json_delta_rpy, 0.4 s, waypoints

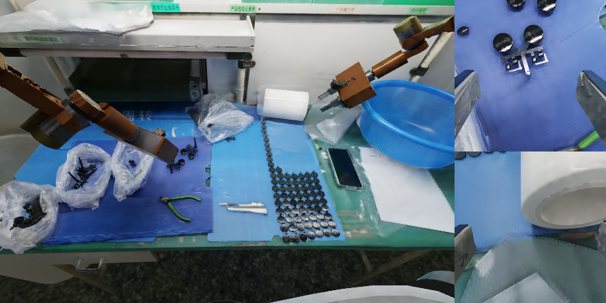R 710 -479 120, 23 62 -75, 94 -34 1, 64. L 553 92 108, 34 -27 -90, -60 -80 1, 50. Base. Head -10 48. Camera 119 -9 582, 66 -13 -74, -17 -98 2

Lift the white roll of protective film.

{"right": {"position": {"x": 17.6, "y": 53.2, "z": -55.3}, "rotation": {"roll": 0.0, "pitch": 0.0, "yaw": -0.2}}, "left": {"rotation": {"roll": -0.2, "pitch": 0.3, "yaw": 0.0}, "grip": 0.60}, "head": {"pan": 0.1, "tilt": -0.2}}
